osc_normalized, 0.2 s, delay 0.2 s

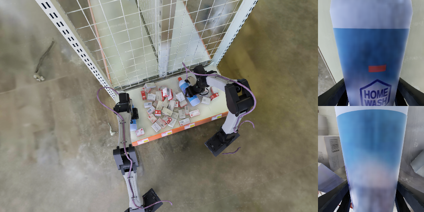R 339 -345 31, 15 29 -94, -15 -94 -32, 58. L 459 58 29, 8 -4 -100, -47 -88 0, 58. Camera 145 73 1075, 23 -18 -95, -62 -79 0

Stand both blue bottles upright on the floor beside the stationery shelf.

[0.001, 0.002, 0.016, 0.000, 0.000, 0.000, 0.61, 0.002, -0.002, 0.016, 0.000, 0.000, 0.000, 0.61]
